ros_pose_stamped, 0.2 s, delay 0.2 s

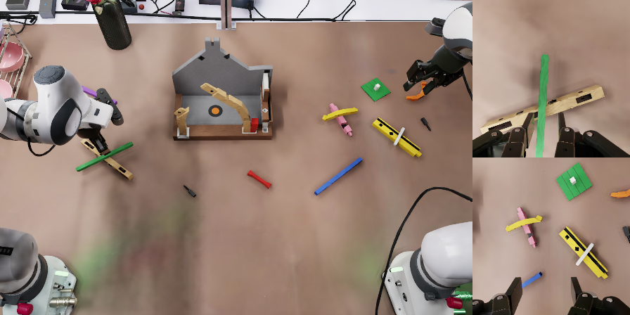R 472 -530 262, 0 25 -97, 3 -97 -25, 61. L 381 388 93, -1 -7 -100, -83 -55 5, 31. Camera -188 0 1147, 45 -2 -89, -1 -100 1
right_pose: {position: {x: 0.4722, y: -0.5299, z: 0.2615}, orientation: {x: -0.992, y: -0.013, z: -0.001, w: 0.125}}
right_gripper: {position: 0.0605}
left_pose: {position: {x: 0.3809, y: 0.3878, z: 0.0926}, orientation: {x: 0.880, y: -0.473, z: 0.010, w: 0.033}}
left_gripper: {position: 0.0313}

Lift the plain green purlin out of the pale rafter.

right_gripper: {position: 0.0597}
left_pose: {position: {x: 0.3902, y: 0.3887, z: 0.0920}, orientation: {x: 0.872, y: -0.487, z: 0.024, w: 0.029}}
left_gripper: {position: 0.0317}
